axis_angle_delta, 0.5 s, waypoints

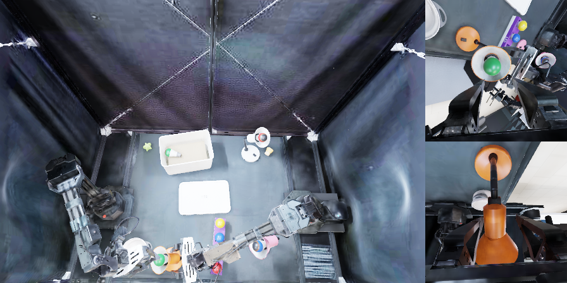R -230 133 165, -8 63 -77, -99 -13 0, 61. L -233 198 270, 5 -58 -81, 44 -72 54, 52. Camera -219 6 1230, 44 -1 -90, 2 -100 3

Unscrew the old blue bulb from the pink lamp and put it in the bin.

right position: 2.3 -10.1 18.2; rotation: -0.88 -0.30 0.36 8.4; gripper: 6.2
left position: 2.4 -7.4 6.6; rotation: -0.33 0.79 0.52 20.9; gripper: 5.2
